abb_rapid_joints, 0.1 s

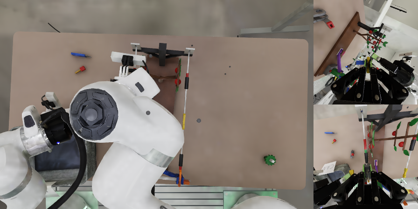R joints 26 22 27 -78 -15 101 61, 481 78 237, 10 -1 -100, -8 -100 0, 18. L joints 1 -22 -7 -154 -100 118 17, 448 160 223, 36 -90 -24, 47 -5 88, 11. Camera 455 -8 852, 2 2 -100, -1 -100 -2
T_ROB_R: MoveAbsJ [26.1,22.5,27.4,-78.4,-15.3,101.4,60.9], vmax, fine, tool0;
T_ROB_R: g_MoveTo 17.8;
T_ROB_L: MoveAbsJ [0.9,-22.5,-7.5,-153.7,-99.9,118.1,17.4], vmax, fine, tool0;
T_ROB_L: g_MoveTo 10.6;

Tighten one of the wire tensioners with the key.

T_ROB_R: MoveAbsJ [26.0,25.5,27.5,-74.0,-13.4,97.5,59.5], vmax, fine, tool0;
T_ROB_R: g_MoveTo 0.0;
T_ROB_L: MoveAbsJ [-0.2,-21.9,-6.2,-154.7,-103.6,116.4,25.4], vmax, fine, tool0;
T_ROB_L: g_MoveTo 0.0;
